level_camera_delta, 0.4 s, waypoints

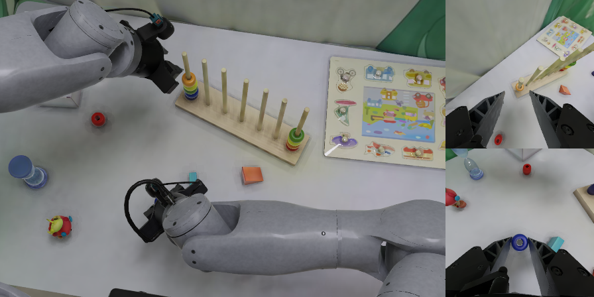R -116 1036 201, -33 87 37, 75 0 66, 28. L -92 889 415, 39 87 31, 62 0 -78, 43. Camera 1092, 0 96 28, 100 0 0

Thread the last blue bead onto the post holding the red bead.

R536454516500510501472 L470525489501487499501
